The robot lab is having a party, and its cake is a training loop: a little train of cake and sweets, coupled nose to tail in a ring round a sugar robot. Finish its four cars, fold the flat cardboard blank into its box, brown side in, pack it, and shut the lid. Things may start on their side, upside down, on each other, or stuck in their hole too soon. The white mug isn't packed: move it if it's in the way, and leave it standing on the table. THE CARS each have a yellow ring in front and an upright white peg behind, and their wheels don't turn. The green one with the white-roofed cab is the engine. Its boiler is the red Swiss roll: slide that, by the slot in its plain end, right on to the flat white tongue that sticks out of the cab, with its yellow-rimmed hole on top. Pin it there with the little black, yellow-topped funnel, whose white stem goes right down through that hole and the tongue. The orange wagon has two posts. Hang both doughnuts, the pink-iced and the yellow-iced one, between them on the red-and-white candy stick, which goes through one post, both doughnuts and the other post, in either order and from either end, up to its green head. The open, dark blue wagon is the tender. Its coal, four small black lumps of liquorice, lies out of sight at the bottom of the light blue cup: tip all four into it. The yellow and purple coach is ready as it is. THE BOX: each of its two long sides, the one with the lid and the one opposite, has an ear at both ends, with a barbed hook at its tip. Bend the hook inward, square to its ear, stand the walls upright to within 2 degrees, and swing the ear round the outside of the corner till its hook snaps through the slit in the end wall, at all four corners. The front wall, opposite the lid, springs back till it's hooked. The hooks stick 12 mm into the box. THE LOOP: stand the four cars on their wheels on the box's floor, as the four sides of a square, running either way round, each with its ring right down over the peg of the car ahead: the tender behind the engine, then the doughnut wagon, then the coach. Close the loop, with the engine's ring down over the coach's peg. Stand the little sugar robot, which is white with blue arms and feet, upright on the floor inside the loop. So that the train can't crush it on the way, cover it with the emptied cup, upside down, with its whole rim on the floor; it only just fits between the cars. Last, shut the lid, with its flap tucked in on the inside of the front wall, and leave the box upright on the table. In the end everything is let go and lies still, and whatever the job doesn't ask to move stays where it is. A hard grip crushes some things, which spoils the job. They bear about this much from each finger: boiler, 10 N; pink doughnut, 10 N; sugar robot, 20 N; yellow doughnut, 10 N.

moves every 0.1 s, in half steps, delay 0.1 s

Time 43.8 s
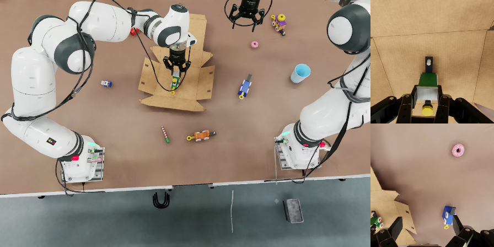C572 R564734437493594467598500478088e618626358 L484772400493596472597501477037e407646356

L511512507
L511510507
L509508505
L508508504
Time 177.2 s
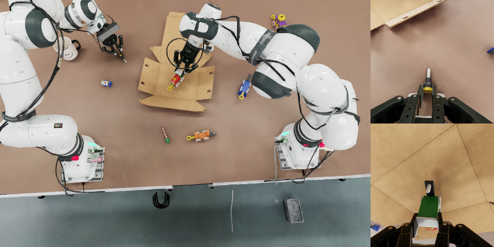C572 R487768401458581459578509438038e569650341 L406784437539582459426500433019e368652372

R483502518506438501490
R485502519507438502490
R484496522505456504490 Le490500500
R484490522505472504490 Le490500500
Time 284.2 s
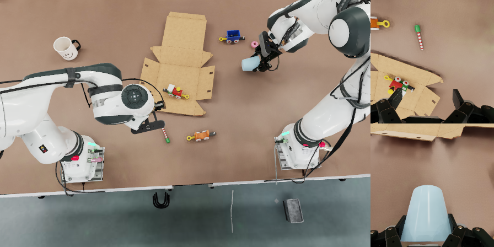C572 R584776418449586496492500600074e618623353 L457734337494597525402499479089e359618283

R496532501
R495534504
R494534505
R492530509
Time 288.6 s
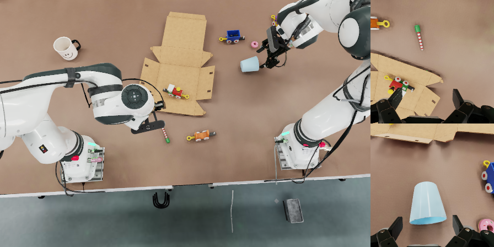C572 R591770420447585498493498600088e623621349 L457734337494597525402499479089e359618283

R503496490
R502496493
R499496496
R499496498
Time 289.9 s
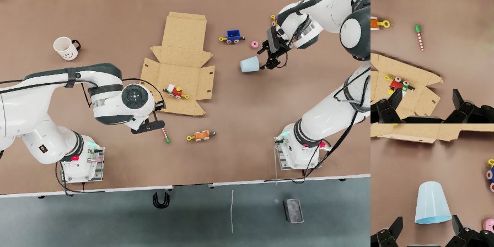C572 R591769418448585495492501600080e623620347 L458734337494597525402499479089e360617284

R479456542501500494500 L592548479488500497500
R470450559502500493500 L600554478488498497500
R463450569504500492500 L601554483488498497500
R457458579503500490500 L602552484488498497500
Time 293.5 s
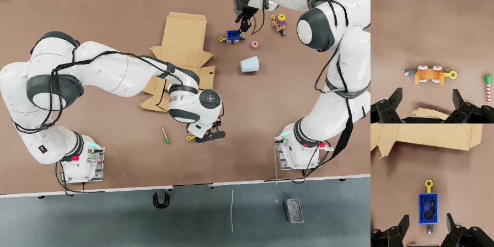C572 R566762466475597497492501600069e605636368 L516761323500600500402500480089e415632326

R501492494
R501494494
R502494493
R502494493
R501494494
R499494493
R499496493
R499498493
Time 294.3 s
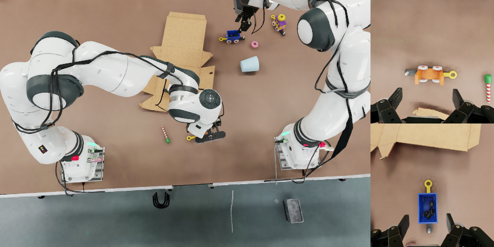C572 R566761466474597497492501600069e606636368 L516761323500600500402500480089e415632326

R499500493
R501500494
hold
hold
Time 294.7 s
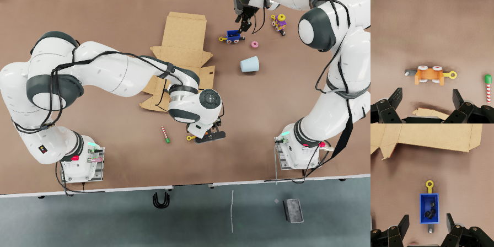C572 R566761465474597497492501600069e606636367 L516761323500600500402500480089e414632326

hold
hold
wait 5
R492524503
R488542504
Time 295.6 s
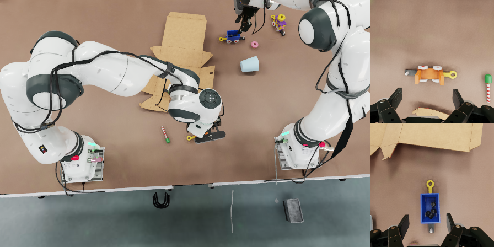C572 R566761465474597497493501600069e606636367 L516761323500600500402500480089e414632326

R485556504
R486556505
R487556510
R489552511
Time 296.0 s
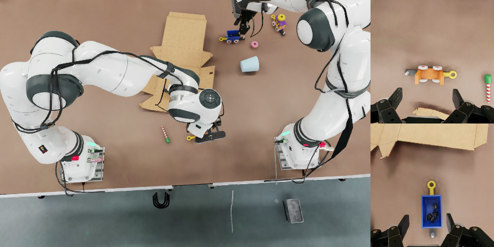C572 R564766464475597497493501600069e605637368 L516761323500600500402500480089e414632326

R487546513
R488540514
R488534514
R488532517
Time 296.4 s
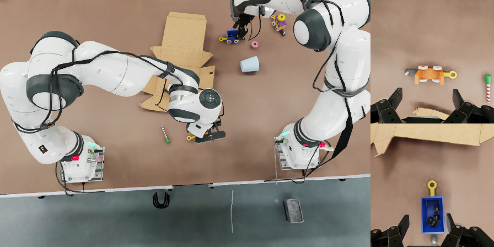C572 R564770463475597497493501600069e604639370 L516761323500600500402500480089e414632326

R488532517
R488534517
R489532519
R489528519
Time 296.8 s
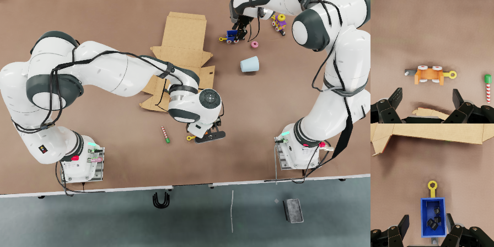C572 R563772463475597497494501600069e603640371 L516761323500600500402500480089e414632326

R490522520
R490518520
R490516520
R492516519
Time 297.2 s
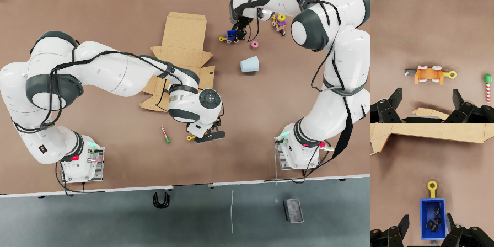C572 R563774463474597497493501600069e603641371 L516761323500600500402500480089e414632326

R495514514
R499508508
hold
hold
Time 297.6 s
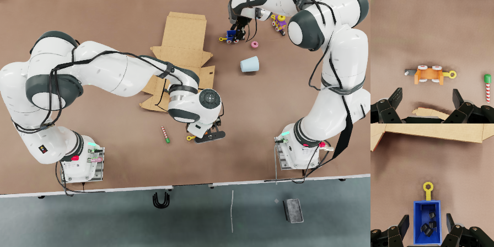C572 R562776465474596497493501600069e602643373 L516761323500600500402500480089e414632326

R500494497
R502494496
R502494496
R502496496
R502496496
R501496494
R501496494
R501496494
R501496494499500498460
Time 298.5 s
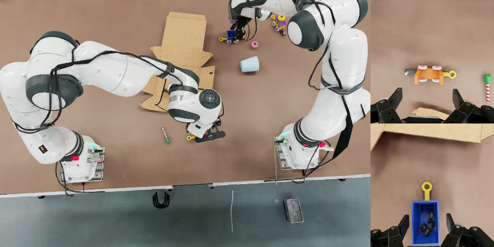C572 R562776466474596498493500600069e602643373 L516761323500600500402500480089e414632326

R501496494500500500460
R501496494499500498460
R501496494499500498460
R501498492499500498460
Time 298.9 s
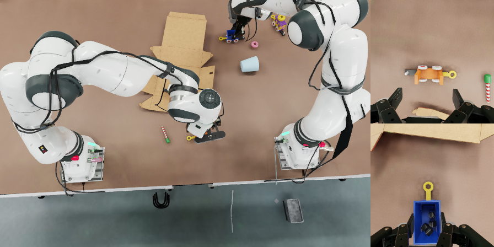C572 R562776466474596498493500600047e602643373 L516761323500600500402500480089e414632326

R501498494499500498460
R501498494500500500460
R502498496
R503498498
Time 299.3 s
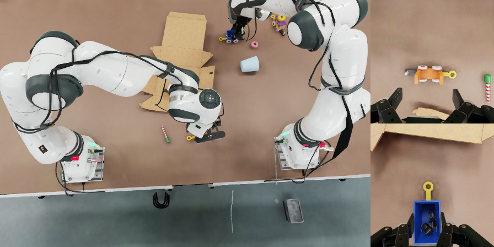C572 R562776465474597497492501600047e601643373 L516761323500600500402500480089e414632326

hold
hold
hold
hold
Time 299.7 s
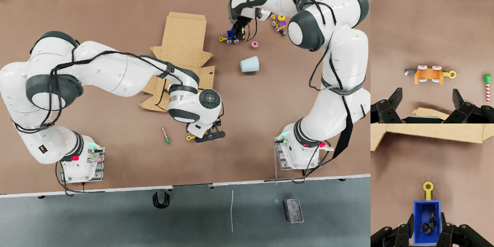C572 R562775465474597497492501600047e602642372 L516761323500600500402500480089e414632326

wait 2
R498462501
R498422501
R485386491500494500490
R473364475499488498490
R454388457499480496490
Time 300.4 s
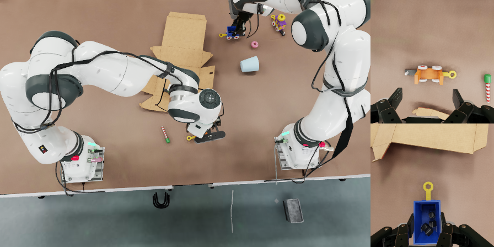C572 R561769466472596498492500600047e603640370 L516761323500600500402500480089e414632326

R441424444499474493490
R435462439498470491490
R457490455498476491490
R455502459499474493490
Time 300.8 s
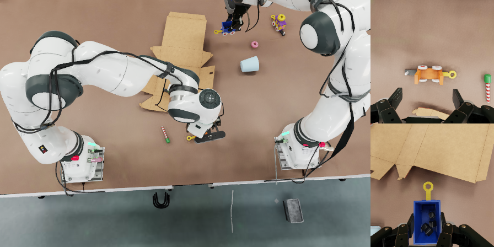C572 R552752459472596495480499598047e605633362 L516761323500600500402500480089e414632326

R453502458501470492490
R440498453502466493490
R455496464501472494490
R449492464501470494490e494502499
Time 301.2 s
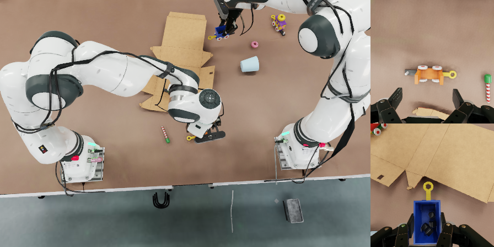C572 R543752452474596491468500595047e602632361 L516761323500600500402500480089e414632326

R446492463501468494490
R437492461502464496490
R453492476502472496490
R450494475502470496490
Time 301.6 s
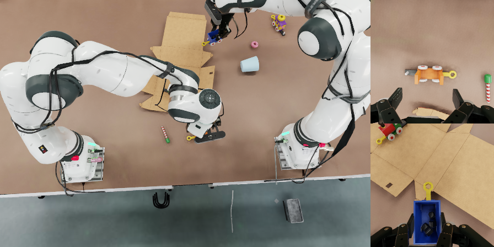C572 R533751443475596487454500589047e601632359 L516761323500600500402500480089e414632326

R445498472502468496490
R432498464502464496490
R447502478504472495490
R442506477504470495490
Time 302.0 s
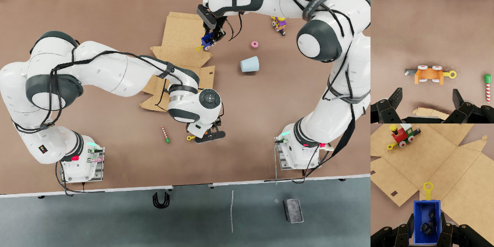C572 R524750437477596484442500582047e599632358 L516761323500600500402500480089e414632326

R439510477502468493490
R428514472502462493490
R442516487501472494490
R436520486502470496490
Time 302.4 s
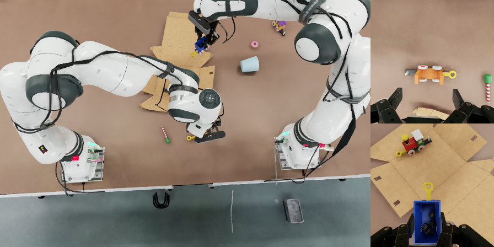C572 R516749429480596481431500573047e597633357 L516761323500600500402500480089e414632326

R434522483504468495490
R424522478504464495490
R439520487504472495490
R434520483502470496490
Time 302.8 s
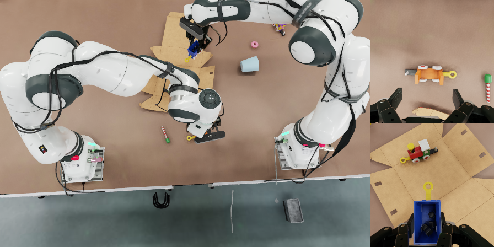C572 R507749423482596479422499562047e593635357 L516761323500600500402500480089e414632326

R431522483502468496490
R423524476502464496490
R437522488504472495490
R433526486504472495490
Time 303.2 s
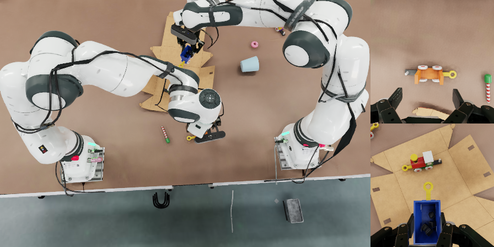C572 R498750416485596476414499551047e589638357 L516761323500600500402500480089e414632326

R429528484504468495490
R422528477502464496490e452564530
R435526487502472496490e461558528
R432532487503472498490
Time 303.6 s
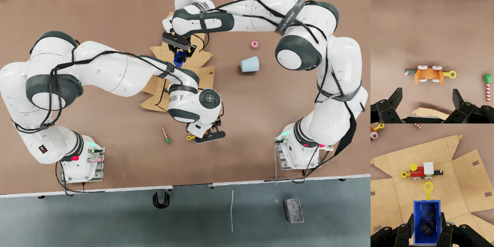C572 R489751410490596475407500538047e584642358 L516761323500600500402500480089e414632326

R429536487503470498490
R436534489503472498490
R431540486503472498490
R433544489503474498490
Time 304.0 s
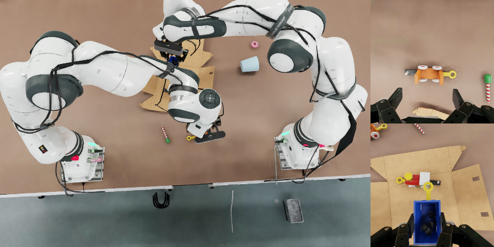C572 R480754404493596474403500525047e579648359 L516761323500600500402500480089e414632326

R446540496503480498490
R458546505503484498490
R469550512503486498490
R475550514503488498490
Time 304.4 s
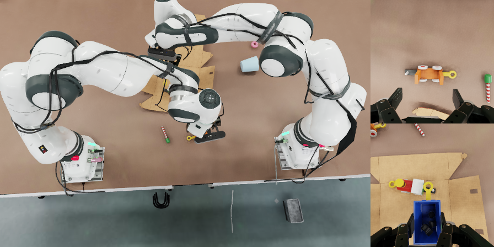C572 R473758400495596473401499516047e575654359 L516761323500600500402500480089e414632326

R478544514503490498490
R482540516503494498490
R485534517503494498490
R486534518503496498490
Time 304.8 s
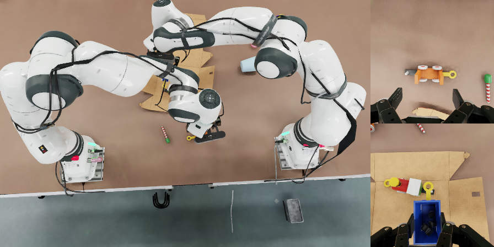C572 R472763399496596473401500513047e572658360 L516761323500600500402500480089e414632326

R486534518503496498490
R488536517503496498490
R488536517504496499490
R488530517504496499490
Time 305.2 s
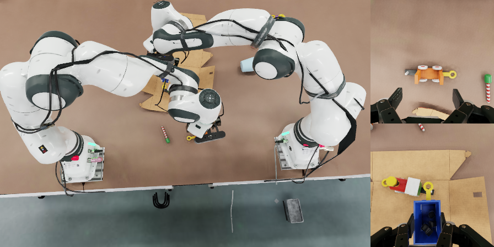C572 R471765399497596472401500513047e572659360 L516761323500600500402500480089e414632326

R488524520504496499490
R486520521504496499490
R486518521506496501490
R488518520
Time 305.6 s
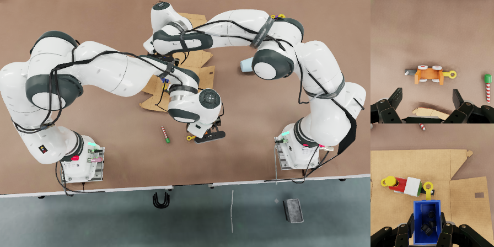C572 R471766399497596472401501512047e571660360 L516761323500600500402500480089e414632326

R489518519
R488516517
R488510514
R490502510
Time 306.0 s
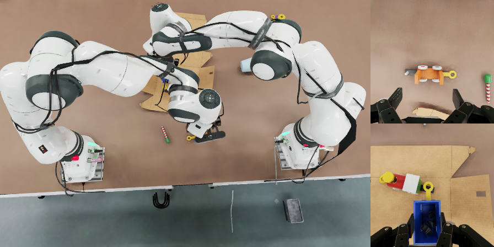C572 R471768400498597474401501511047e570662361 L516761323500600500402500480089e414632326

R493496508
R498494504
R502494499
R503496498
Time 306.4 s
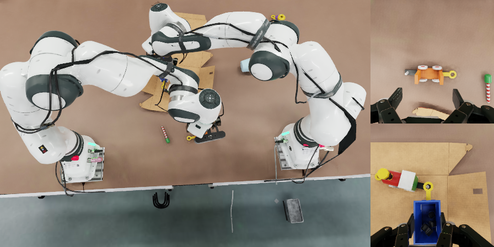C572 R469769401497597475401500510047e570664362 L516761323500600500402500480089e414632326

R505498496
R505498496
R505498496
R505498496
R505498496
R505498496
R506498498
R505502496
R505508496
R505510496499502496490
R503514498
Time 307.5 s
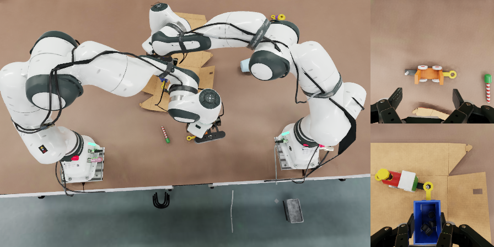C572 R469769401497597474401500511047e570664362 L516761323500600500402500480089e414632326

R502512499
R500510500
R500510500
R500508500
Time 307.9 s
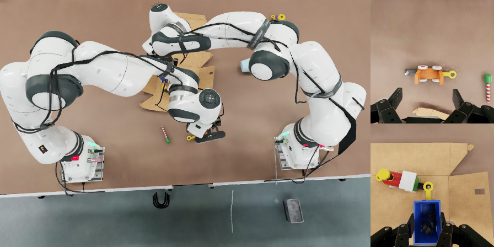C572 R470770401498597474401501511047e570664362 L516761323500600500402500480089e414632326

R500508500
R500508500
R498506501
R497506500
R496502501
R496500501
